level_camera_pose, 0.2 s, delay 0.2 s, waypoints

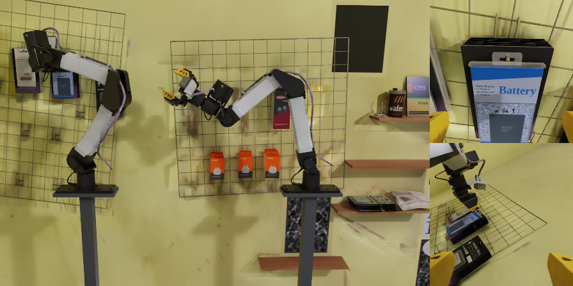R -156 91 1441, -85 -51 12, 52 -80 29, 75. L -606 36 1560, -5 7 100, 100 -4 6, 92. Camera 667, 0 21 98, 100 -1 0
R461523610415449512552420529075 L348509640495507600600496506092

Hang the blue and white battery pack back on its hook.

R461523610414450512551419528075 L349507640496506600600498504092
